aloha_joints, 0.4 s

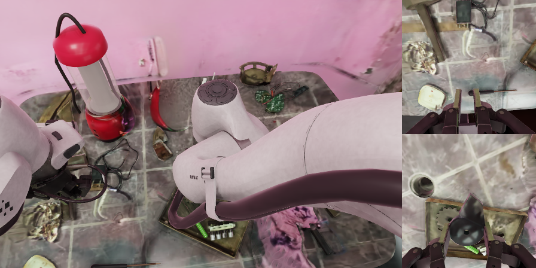R joints 37 8 -9 -140 4 147 47, 424 -104 92, -3 1 -100, -35 -94 0, 53. L joints -14 -23 -4 -156 -2 133 -12, 360 215 196, 1 0 -100, -4 -100 0, 22. Camera 110 -43 850, 50 -5 -86, -11 -99 0
[-0.239, -0.407, -0.073, -2.722, -0.033, 2.319, -0.214, 0.24, 0.651, 0.132, -0.158, -2.444, 0.069, 2.557, 0.819, 0.58]

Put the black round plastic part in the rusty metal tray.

[-0.239, -0.407, -0.073, -2.722, -0.033, 2.319, -0.214, 0.24, 0.701, 0.068, -0.118, -2.654, 0.018, 2.776, 0.901, 0.13]
